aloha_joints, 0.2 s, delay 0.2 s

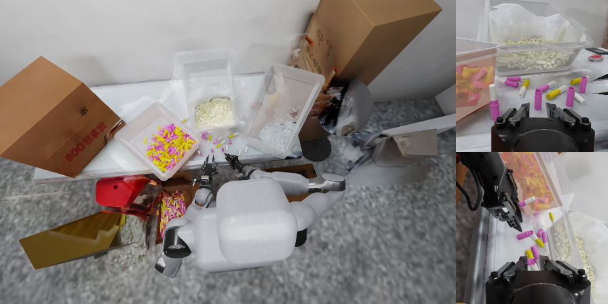R joints -22 38 -56 120 -9 -34 8, 439 12 76, 70 55 -45, 57 -5 82, 18. L joints 83 -70 -5 -114 -14 11 -20, 459 104 36, 94 -17 -30, -18 -98 0, 27. Camera 28 13 1210, 35 -2 -93, -10 -100 -2
[1.449, -1.229, -0.094, -1.982, -0.243, 0.190, -0.343, 0.31, -0.391, 0.655, -0.975, 2.090, -0.159, -0.592, 0.133, 0.21]

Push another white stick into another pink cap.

[1.423, -1.244, -0.087, -1.952, -0.239, 0.192, -0.344, 0.31, -0.899, 0.930, -0.554, 2.032, 0.385, -0.607, 0.682, 0.21]
